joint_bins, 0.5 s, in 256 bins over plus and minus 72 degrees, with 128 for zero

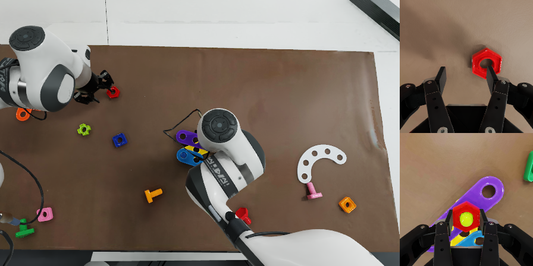R joints 36 24 -2 -102 0 126 95, 534 -39 50, 2 -3 -100, -87 -50 0, 44. L joints 3 37 -13 -83 9 119 -52, 715 365 40, 0 0 -100, 67 -74 0, 59. Camera 459 14 760, 15 -2 -99, 0 -100 2

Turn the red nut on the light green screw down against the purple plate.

139 129 117 128 134 128 203 14 128 128 128 128 128 128 128 173
